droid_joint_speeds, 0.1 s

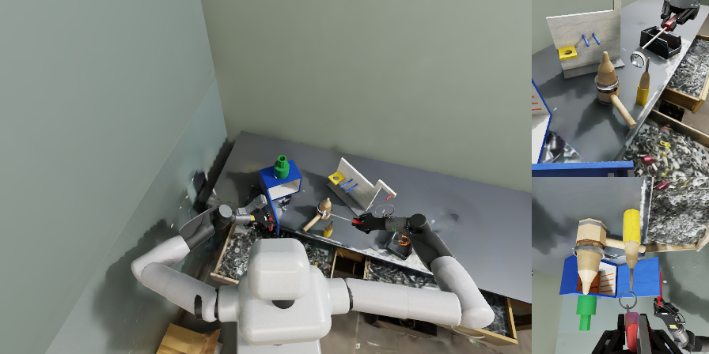R joints 47 111 -70 -104 -116 7 -58, 327 -355 223, 40 70 -59, -88 48 -2, 18. L joints -60 58 77 -113 -56 28 -27, 386 4 171, 17 -78 -60, -98 -22 0, 16. Camera -161 42 1340, 56 -2 -83, -6 -100 -2

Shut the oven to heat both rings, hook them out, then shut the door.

[-0.01, -0.06, -0.01, 0.09, -0.02, 0.04, -0.05, 1.00, 0.00, 0.00, 0.00, 0.00, 0.00, 0.00, 0.00, 1.00]
